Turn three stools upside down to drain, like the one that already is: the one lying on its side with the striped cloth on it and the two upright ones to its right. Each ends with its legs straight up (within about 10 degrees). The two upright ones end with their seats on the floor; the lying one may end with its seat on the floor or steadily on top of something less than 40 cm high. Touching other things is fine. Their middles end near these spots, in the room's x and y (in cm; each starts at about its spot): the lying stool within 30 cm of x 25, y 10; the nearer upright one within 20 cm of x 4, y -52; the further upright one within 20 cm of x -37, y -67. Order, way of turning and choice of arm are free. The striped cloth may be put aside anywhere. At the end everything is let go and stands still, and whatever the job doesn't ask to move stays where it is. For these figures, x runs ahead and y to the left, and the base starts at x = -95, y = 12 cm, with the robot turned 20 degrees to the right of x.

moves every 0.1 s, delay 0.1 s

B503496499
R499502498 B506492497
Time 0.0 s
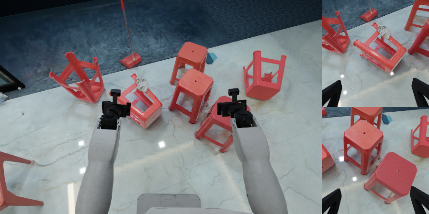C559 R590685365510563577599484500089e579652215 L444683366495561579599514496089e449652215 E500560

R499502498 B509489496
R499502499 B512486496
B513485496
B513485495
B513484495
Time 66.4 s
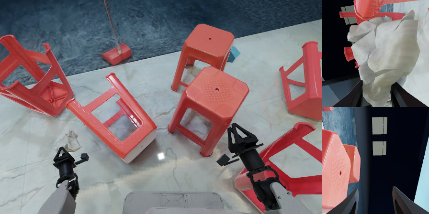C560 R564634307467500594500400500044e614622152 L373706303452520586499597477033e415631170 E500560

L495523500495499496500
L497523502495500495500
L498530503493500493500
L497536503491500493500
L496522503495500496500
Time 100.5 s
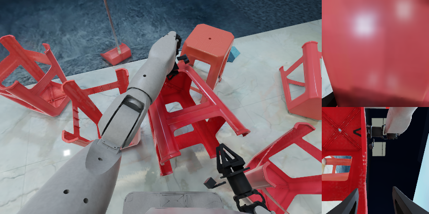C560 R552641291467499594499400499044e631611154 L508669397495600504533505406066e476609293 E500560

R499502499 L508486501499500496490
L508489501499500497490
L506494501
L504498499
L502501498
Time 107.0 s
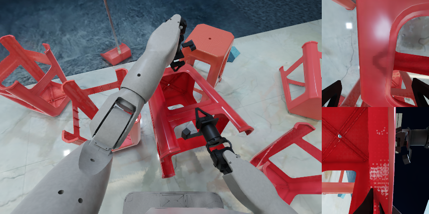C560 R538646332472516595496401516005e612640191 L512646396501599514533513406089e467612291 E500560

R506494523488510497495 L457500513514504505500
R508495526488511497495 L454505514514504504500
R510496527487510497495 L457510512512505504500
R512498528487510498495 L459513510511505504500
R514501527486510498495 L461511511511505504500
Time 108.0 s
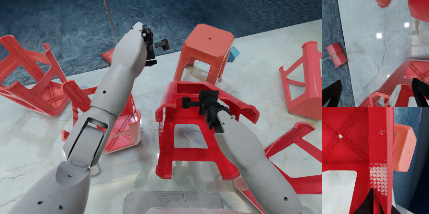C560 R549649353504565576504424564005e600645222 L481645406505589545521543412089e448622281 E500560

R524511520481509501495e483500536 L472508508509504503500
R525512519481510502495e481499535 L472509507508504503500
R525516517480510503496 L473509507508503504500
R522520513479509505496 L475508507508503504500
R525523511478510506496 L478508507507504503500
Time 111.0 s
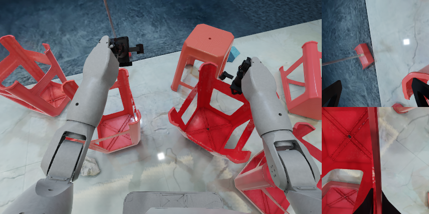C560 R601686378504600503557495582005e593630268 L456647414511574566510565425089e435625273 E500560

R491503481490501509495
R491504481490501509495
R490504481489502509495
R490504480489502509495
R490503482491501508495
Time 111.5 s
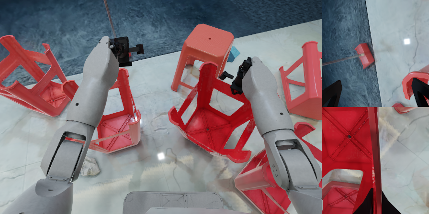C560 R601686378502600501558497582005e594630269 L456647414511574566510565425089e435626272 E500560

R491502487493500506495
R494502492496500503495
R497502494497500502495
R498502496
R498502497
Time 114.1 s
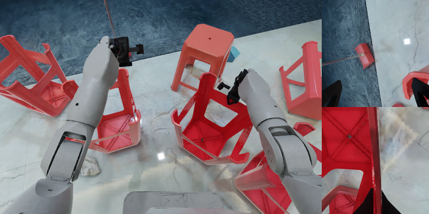C560 R602709375493599490558513581005e590624278 L456647414511574566509565425089e435626272 E500560

R495507498
R495506499
R496506499
R496506498
R497505498
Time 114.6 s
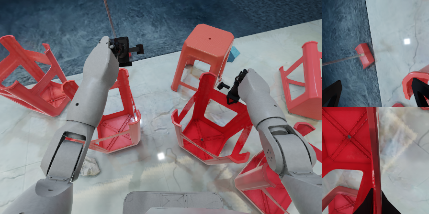C560 R602709376493599490558512581005e589623279 L456647414511574566509565425089e435626272 E500560

R497505497
R497505497
R498504497
R498503498
R498502498
R498502499
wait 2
R502501499
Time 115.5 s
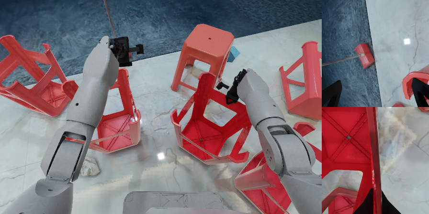C560 R601709376492599491558512581005e589623279 L456647414511574566509565425089e435626272 E500560

R503501499
R503501499
R502501499
R502501499
R502501499
R502501499
R502501499500501500540
R502500500500500500540
R504501503501499498530
R506501503501499497509
R507502503502500497500
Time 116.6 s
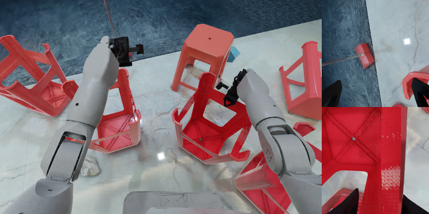C560 R599709375489599489558516580044e589623279 L456647414511574566509565425089e435626272 E500560

R506503501
R504501500
R504487502
R505474503
R506459505501500499500
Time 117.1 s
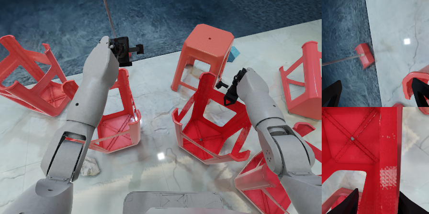C560 R598704376490599489557515581044e590624277 L456647414511574566509565425089e435626272 E500560

R510451505503500497500
R507451501509500494500
R503457496513500491500
R498470488514500489500e523522459
R495479485514500489500e517521459
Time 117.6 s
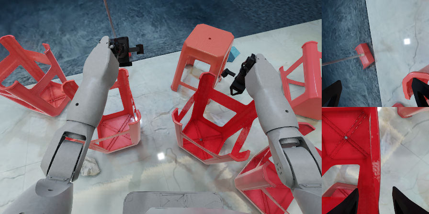C560 R599680377501600506558495581044e598630266 L456647414511574566509565425089e435626272 E500560

R497481486515500488500
R498480488515500489500
R495479489515500489540
R495479489515500489540e488519468
R494472490513498490530e484517473
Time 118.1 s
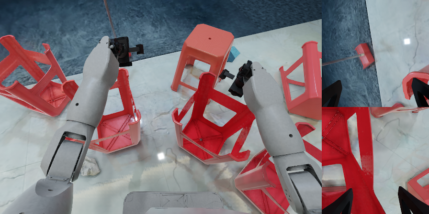C560 R599668373522592532554461575079e602637252 L456647414511574566509565425089e435626272 E500560

R490466491512497493511
R490463499502493499500
R500461506494492502500e504490523
R512460515493494503500e503486533
R510462518495496504500
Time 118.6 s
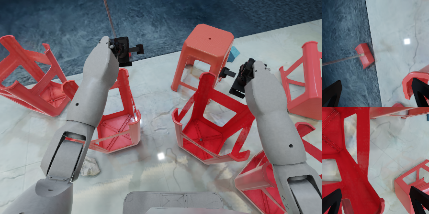C560 R596654370521591535545459579089e601638249 L456647414511574566509565425089e435626272 E500560

R501483509496497503500
R501494504
R500504499
R500505498
R501504499
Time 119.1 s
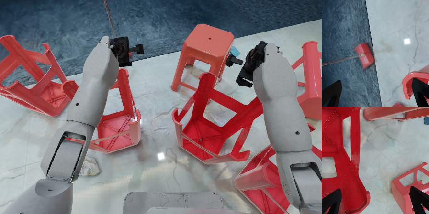C560 R597645375517593533544463582089e601634257 L456647414511574566509565425089e435626272 E500560

R500503499
R500502499
hold
hold
hold
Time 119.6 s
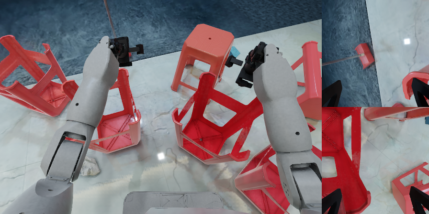C560 R597646374517593533544463582089e601635257 L456647414511574566509565425089e435626272 E500560

hold
hold
hold
hold
hold
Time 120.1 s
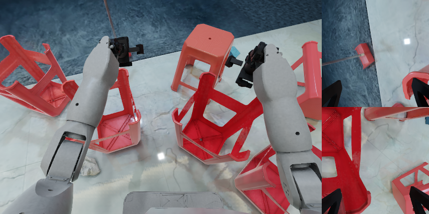C560 R597646374517593533544463582089e601635257 L456647414511574566509565425089e435626272 E500560

hold
hold
hold
hold
hold
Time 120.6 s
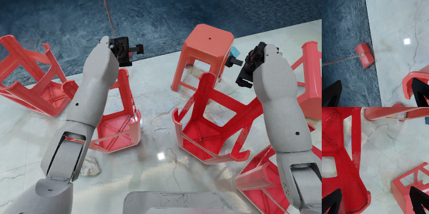C560 R597646374517593533544463582089e601635257 L456647414511574566509565425089e435626272 E500560

done
